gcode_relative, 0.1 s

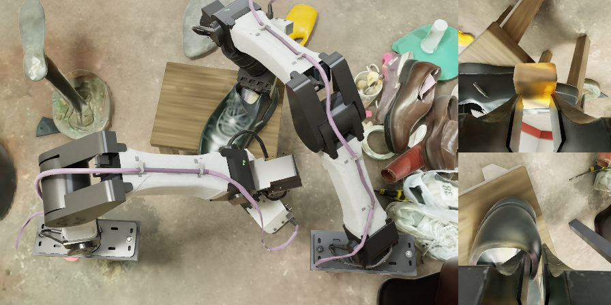R 330 -79 330, 10 -46 -88, -40 -83 39, 13. L 156 -23 333, 29 -12 -95, -66 70 -29, 30. Camera -115 -15 1292, 30 2 -95, 5 -100 0

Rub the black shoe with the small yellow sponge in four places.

T1 G91 G1 X0.0 Y0.0 Z0.0 A0.0 B0.0 C0.0 S0.0
T2 G91 G1 X-0.3 Y-1.0 Z-0.2 A0.0 B0.0 C0.0 S17.9
